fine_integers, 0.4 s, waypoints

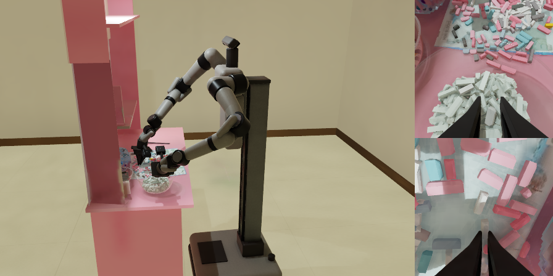R 516 -104 15, 20 6 -98, 94 29 21, 6. L 415 172 77, 18 -76 -62, -98 -17 -7, 20. Base. Camera 441 1812 850, -15 -93 -34, -99 16 0
51574,-10430,1519,17854,24178,2490,562,41533,17239,7718,18482,-16086,9556,1955,0,0,0

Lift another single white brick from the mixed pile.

51573,-9590,3394,17768,24244,2762,0,41072,17123,8430,18425,-16069,9398,2070,0,0,-6
